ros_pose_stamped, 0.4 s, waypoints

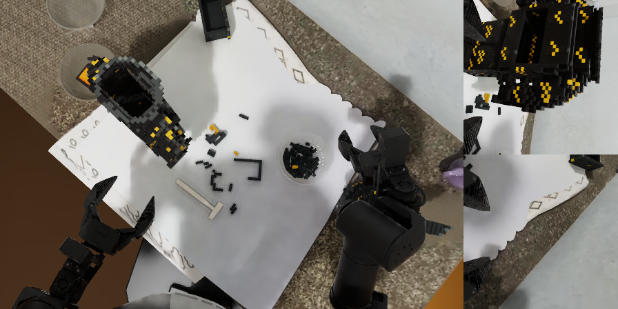R 546 -236 180, 64 28 -72, 46 -88 7, 60. L 262 218 211, 94 -17 -28, -17 -98 2, 92. Camera 292 0 1112, 11 4 -99, 31 -95 0
right_pose: {position: {x: 0.5455, y: -0.2364, z: 0.1797}, orientation: {x: -0.897, y: -0.234, z: -0.370, w: 0.057}}
right_gripper: {position: 0.0601}
left_pose: {position: {x: 0.2618, y: 0.2178, z: 0.2112}, orientation: {x: 0.799, y: -0.064, z: 0.595, w: 0.061}}
left_gripper: {position: 0.0924}

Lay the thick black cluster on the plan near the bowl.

right_pose: {position: {x: 0.4920, y: -0.0940, z: 0.1424}, orientation: {x: -0.884, y: -0.374, z: -0.271, w: 0.075}}
